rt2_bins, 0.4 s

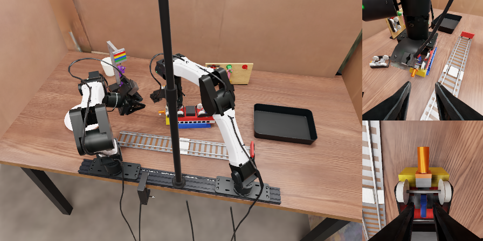R 305 65 90, 0 0 -100, 98 20 0, 25. L 217 184 194, 46 -76 -45, -86 -51 -1, 32. Camera -472 -96 919, 65 11 -75, 17 -99 0

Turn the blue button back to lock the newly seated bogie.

0 127 129 129 130 129 126 255 128 128 128 128 128 128 163
